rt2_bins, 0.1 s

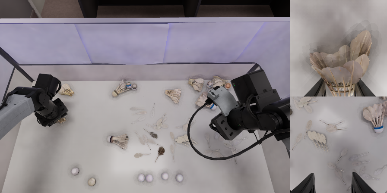R 313 -238 210, 23 19 -96, 60 -80 -2, 42. L 397 344 21, 7 10 -99, 65 -76 -3, 33. Camera 142 -10 763, 43 -1 -90, -1 -100 0

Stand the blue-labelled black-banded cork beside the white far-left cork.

0 128 128 128 128 128 128 146 133 128 128 128 128 126 180
